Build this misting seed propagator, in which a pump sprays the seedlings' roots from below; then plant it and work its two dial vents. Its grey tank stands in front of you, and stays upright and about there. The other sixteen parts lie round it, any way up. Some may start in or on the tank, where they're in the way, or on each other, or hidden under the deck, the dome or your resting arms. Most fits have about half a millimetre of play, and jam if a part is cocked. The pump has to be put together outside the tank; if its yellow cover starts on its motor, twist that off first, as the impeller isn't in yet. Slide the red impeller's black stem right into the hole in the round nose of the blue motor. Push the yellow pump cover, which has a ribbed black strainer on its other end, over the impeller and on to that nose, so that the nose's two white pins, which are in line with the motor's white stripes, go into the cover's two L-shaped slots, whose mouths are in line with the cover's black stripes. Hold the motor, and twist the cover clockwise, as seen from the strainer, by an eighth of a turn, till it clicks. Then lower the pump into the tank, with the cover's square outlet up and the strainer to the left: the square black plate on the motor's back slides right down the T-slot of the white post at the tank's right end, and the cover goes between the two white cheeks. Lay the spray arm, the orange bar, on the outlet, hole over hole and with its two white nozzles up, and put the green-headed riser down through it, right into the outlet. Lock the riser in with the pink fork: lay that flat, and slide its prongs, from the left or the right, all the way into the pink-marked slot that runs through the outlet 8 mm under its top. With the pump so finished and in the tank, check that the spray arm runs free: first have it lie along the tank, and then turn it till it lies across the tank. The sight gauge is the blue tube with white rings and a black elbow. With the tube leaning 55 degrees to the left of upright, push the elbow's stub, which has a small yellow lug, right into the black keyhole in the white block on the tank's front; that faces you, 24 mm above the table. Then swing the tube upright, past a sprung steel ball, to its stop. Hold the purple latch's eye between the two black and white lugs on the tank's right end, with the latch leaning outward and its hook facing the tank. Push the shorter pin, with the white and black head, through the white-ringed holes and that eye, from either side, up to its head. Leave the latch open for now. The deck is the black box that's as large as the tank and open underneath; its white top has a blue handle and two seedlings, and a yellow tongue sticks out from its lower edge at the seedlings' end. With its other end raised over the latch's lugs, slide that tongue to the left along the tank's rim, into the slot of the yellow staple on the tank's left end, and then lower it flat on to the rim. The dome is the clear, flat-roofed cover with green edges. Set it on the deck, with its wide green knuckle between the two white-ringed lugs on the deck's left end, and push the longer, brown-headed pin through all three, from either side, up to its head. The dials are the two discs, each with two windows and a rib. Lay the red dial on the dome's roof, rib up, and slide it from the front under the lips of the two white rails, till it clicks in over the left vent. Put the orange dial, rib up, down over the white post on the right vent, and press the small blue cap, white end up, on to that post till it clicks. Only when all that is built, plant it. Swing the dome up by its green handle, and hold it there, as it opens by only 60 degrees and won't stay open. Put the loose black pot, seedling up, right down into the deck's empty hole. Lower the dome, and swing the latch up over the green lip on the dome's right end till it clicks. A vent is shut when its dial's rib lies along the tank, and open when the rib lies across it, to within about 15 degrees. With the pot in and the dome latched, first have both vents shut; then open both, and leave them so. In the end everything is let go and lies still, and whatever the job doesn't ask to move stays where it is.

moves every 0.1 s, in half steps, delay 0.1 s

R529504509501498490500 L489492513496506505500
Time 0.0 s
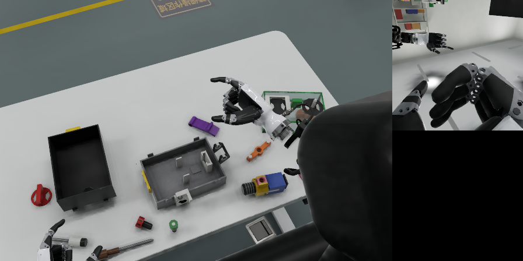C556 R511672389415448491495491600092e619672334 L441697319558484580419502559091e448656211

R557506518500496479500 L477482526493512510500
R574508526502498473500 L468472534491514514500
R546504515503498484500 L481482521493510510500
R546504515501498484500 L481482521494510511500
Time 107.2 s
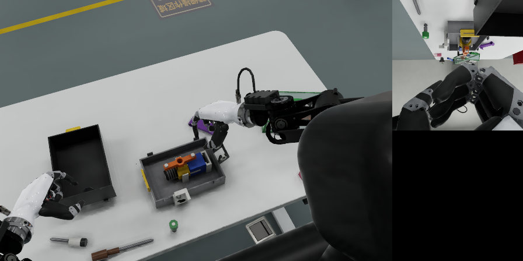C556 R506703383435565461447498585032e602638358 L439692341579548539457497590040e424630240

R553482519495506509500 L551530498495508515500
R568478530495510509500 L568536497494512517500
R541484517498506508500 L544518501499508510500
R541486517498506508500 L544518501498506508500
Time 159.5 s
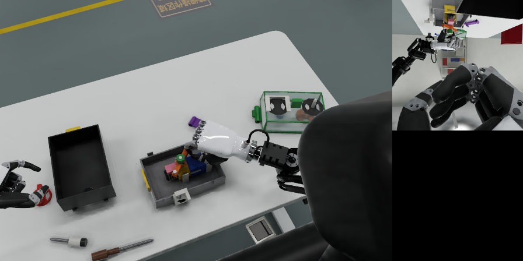C556 R496722383424560477436428526000e596675340 L421680343582528551447501585041e424624242

R489502507
R489500507
R490498505
R490498505
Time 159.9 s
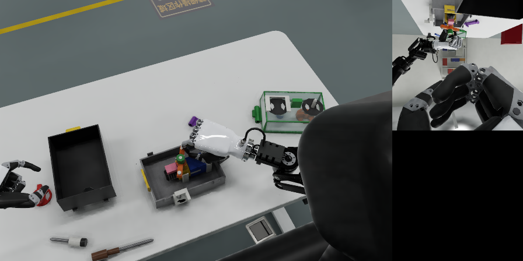C556 R494723384424560477435428526000e593675340 L421680343582528551447501585041e424624242

R488498505
R488498505
R488498505
R489498503
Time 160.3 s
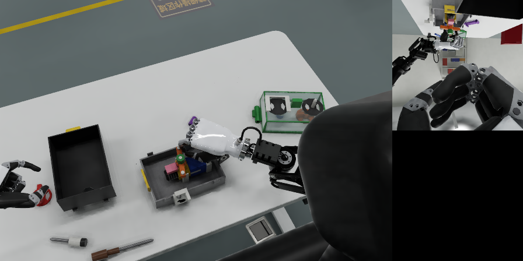C556 R492723385424560477435429527000e591675340 L421680343582528551447501585041e424624242

R489498503
R491498501
R493498502
R496498501
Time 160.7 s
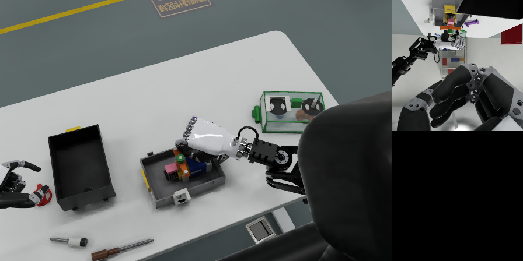C556 R490723385424560477435428526000e589675340 L421680343582528551447501585041e424624242

hold
hold
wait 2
R534472511499502497500
R567444520498504493500
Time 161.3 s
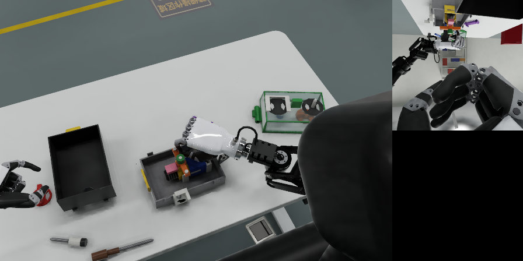C556 R491722385424560477435429527000e591675341 L421680343582528551447501585041e424624242

R587458524500506487536
R580482518500506485536
R575496514499506485523
R550498508499504489505
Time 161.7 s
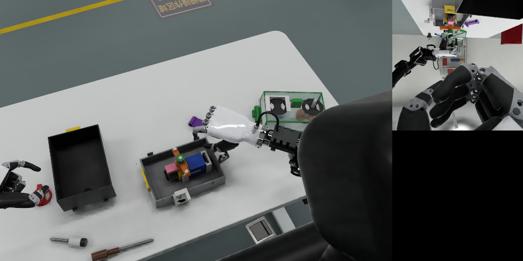C556 R507715389429567479430436530030e608668343 L421680343582528551447501585041e424624242

R552498508499504489500
R564500510498506487500
R577502516497508482500
R551500510499504489500
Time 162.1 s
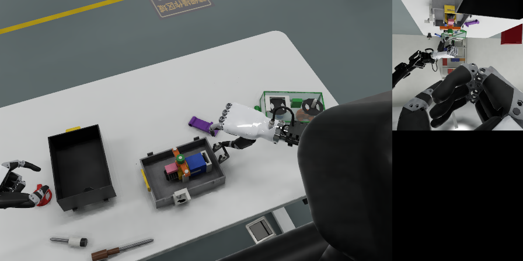C556 R519715391435574481425443534030e617663343 L421680343582528551447501585041e424624242

R549502510499504489500
R562506510498506487500
R575508514497508484500
R550506508499506489500
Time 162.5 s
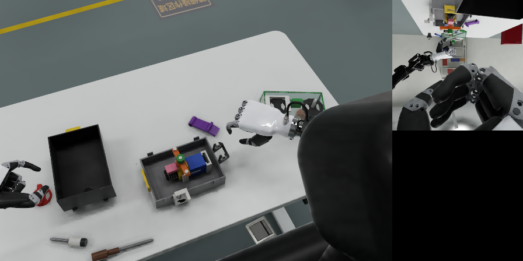C556 R531716393441579483422450538030e624657342 L421680343582528551447501585041e424624242

R550506508499504489500
R562510510498504487500
R577512514497508482500
R549508505497504489500
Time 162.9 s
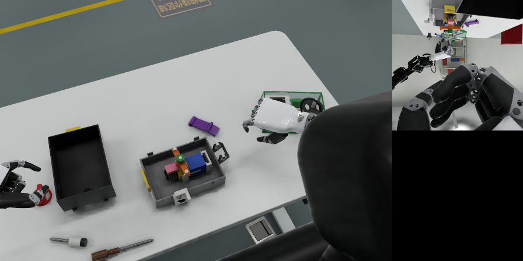C556 R542717395448584484419458541030e629653340 L421680343582528551447500585041e424624242

R549506505497504489500
R562510510498506487500
R575512514499508483500
R551510506497504489500
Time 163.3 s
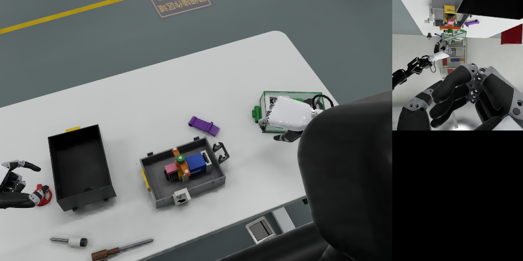C556 R554719397455588485417466544030e633648339 L421680343582528551447500585041e424624242

R549508505497504489500
R564510510498506487500
R576510512497508482500
R552508508497506489500
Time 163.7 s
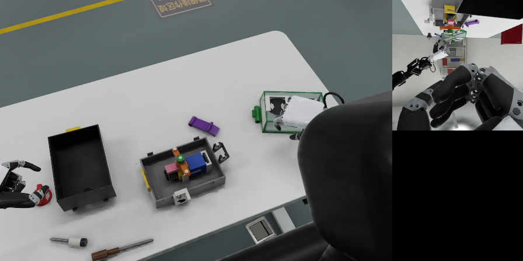C556 R565721399463592485416474548030e636645337 L421680343582528551447500585041e424624242

R550508508499504489500
R562512510498506487500
R577514514497508482500
R552510508499504489500
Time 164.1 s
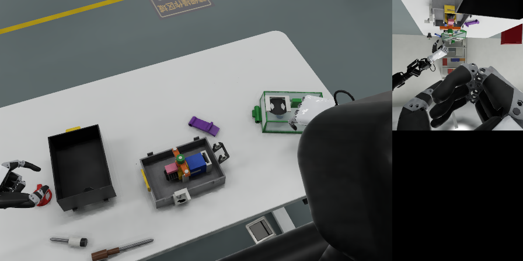C556 R577723401471594485416482551030e638642336 L421680343582528551447500585041e424624242

R551512510499504489500
R562520510498506487500
R572522513499508485500
R551518506497504489500
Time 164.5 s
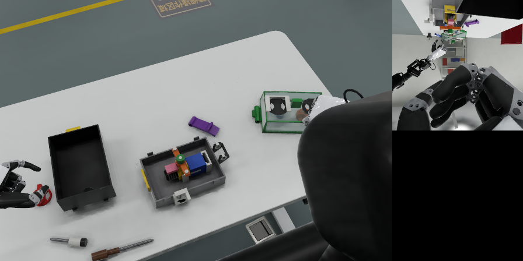C556 R587726403478596485417489554030e639640335 L421680343582528551447500585041e424624242

R542514505499504489500
R540514507499504491500
R538512506499504491500
R530510503498502493500
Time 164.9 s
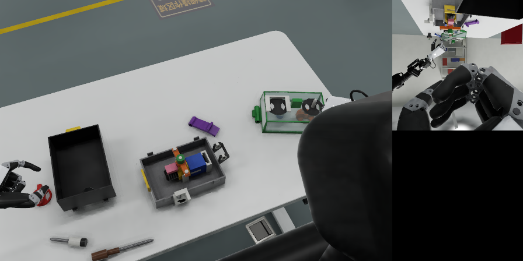C556 R595728404484598485417495556030e639640335 L421680343582528551447500585041e424624242

R524510504499502496500
R520508504499502496500
R515506500
R515506500499502496500
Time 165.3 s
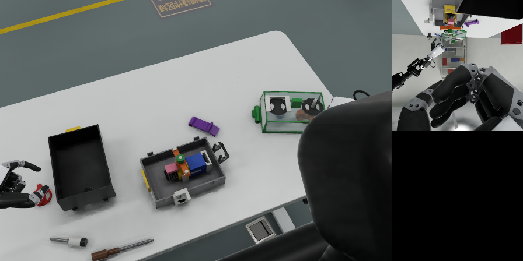C556 R599729405486598485418498557030e639640335 L421680343582528551447500585042e424624242

R516506503e496492505
R516506501e496492507
R513500504501502498500
R507500504
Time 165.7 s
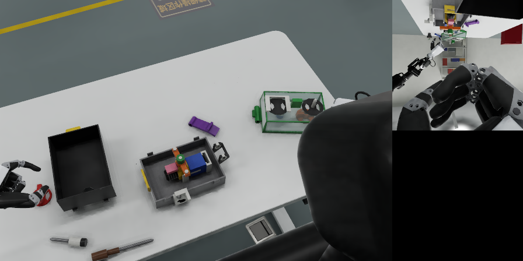C556 R601731405488598484418499558030e639639336 L421680343582528551447500585042e424624242

hold
hold
hold
R502512501
R503520499
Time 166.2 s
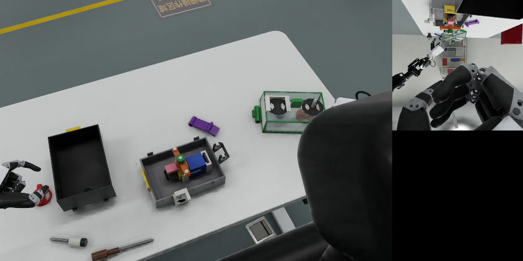C556 R602731405488598485419499558030e639640336 L421680343582528551447500585042e424624242

R501524496
R501520498
R500514500
R501514498
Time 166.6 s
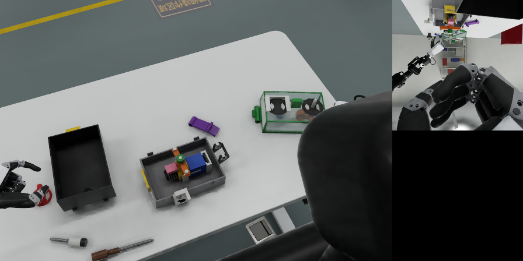C556 R602735405488598485419499559030e638642336 L421680343582528551447500585042e424624242

R501516498
R501516498
R501510498501500498467
R501506496501500498467
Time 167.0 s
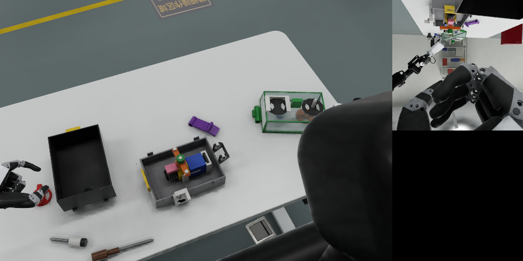C556 R602737405489598485419500559015e637644337 L421680343582528551447500585042e424624242

R499504496500500500489
R499504496498498499489
R499504496498498499489
R499504496
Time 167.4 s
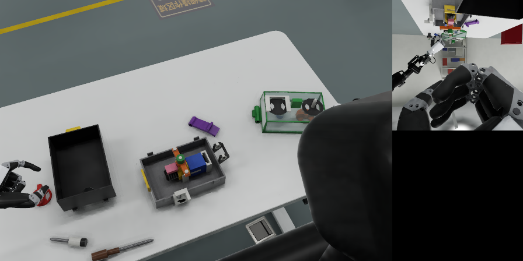C556 R602737405489598485419500559015e637644337 L421680343582528551447500585042e424624242

R499504496
R501504496
R501504496
R499504496
R499504496
R501504496
R496474494499500502490 L527504507503504503500
R490446493499502504490 L556510514506506506500
R488424498500502506490 L574516518508510507500
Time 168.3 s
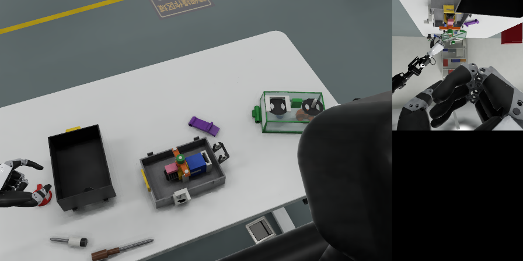C556 R601733404488598484419500559015e638641336 L425680345581529550449496586042e424625242

R491448501 L551512510503508503500
R477458493499504508490 L549512512503506503487
R457456482497508516490 L560512517506508506487
R449446482498508520490 L578514519508510507494
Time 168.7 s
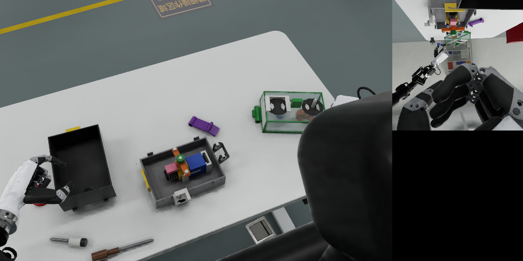C556 R596723402480597483422495562015e641635333 L436682348583531547454491588034e423627244

R470466488500504513490 L551510512505506504500
R468470488500506513490 L551512510504506501500
R456462481498508518490 L560514515504508506500
R446454478498508520490 L578516519506510506500
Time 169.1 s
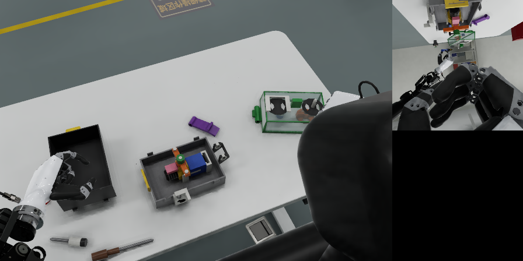C556 R587716399468593484426486566015e643632331 L447685350583533544458485590034e423630246

R467470485498506512490 L550506514505506504500
R463478484498506514490 L553506513506508502500
R452476480498508518490 L562510518508508507500
R441472475497508522490 L577512521508510507500
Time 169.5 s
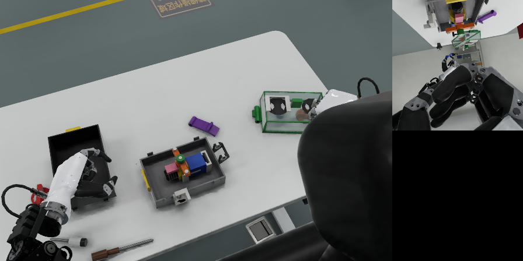C556 R579710395457589484432479570015e644630330 L458687353583535542463479591034e424635250

R463480484498506514490 L552506515506508502500
R463482484500506515490 L552504515506508502500e507532517
R452480480498510520490 L562510518506508506500e510540522
R440478472496508524490 L579518517506508506500
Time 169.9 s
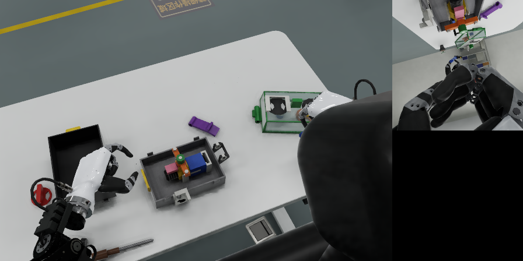C556 R570707391445582486440473575015e644630330 L469688357584538539469473591034e425640255

R459486483498504514490 L553512511503506503500
R459484483498506514490 L555504513506508502500
R450480480498510520490 L562508518506508506500
R438476472496508524490 L577512521506510506500
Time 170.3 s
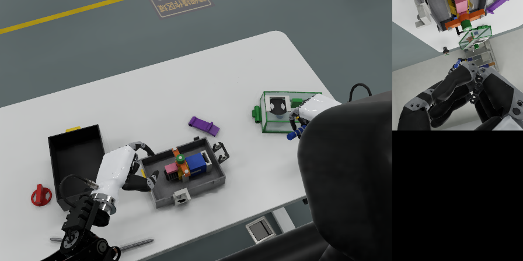C556 R562704388436576487446468578015e644632330 L478691359584540537474469592034e427646260

R460486481497504516490 L552504515505506504500e517536518
R457484482499506516490 L552504515506506502500e522540516
R450480480498510520490 L563518512505508504500
R436476471496508524490 L577518516506510506500
